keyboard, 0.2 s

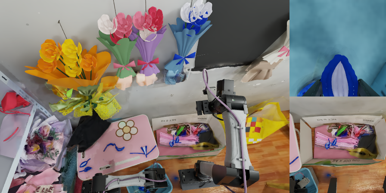R 299 684 396, -4 90 44, 100 0 8, 90. L 11 1389 96, 3 100 -1, 72 -3 -69, 35. Camera 1455, -2 82 57, 100 3 0

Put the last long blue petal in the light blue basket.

L> d1 f6 x35
